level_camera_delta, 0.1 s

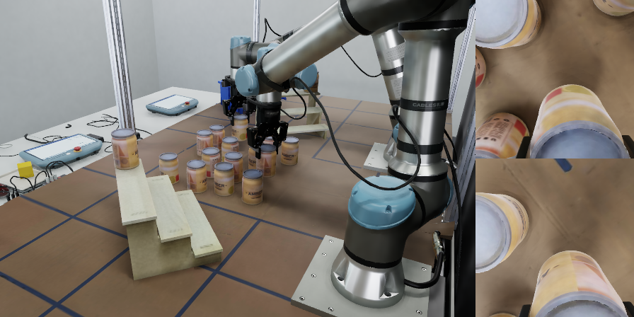R 10 474 1393, 1 100 0, 91 0 43, 65. L 94 472 1077, 0 100 -1, 86 0 51, 65. Camera 593, 0 41 91, 100 0 0

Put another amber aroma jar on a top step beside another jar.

R543449549500467501460 L488450491500498501460
